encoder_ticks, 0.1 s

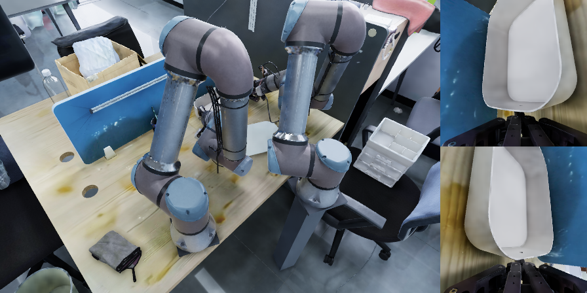R joints 62 -58 129 -184 -39 41, 613 -188 47, 59 55 -59, 55 25 80, 0. L joints 32 -61 147 -207 -43 -151, 496 63 49, 81 9 -58, -55 -25 -80, 0. Camera -408 281 862, 64 -22 -74, -33 -94 -1
2750,1392,3512,-48,1600,2515,0,2412,1360,3720,-310,1556,332,0

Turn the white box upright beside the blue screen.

2750,1407,3511,-69,1608,2519,0,2411,1381,3718,-340,1564,338,0
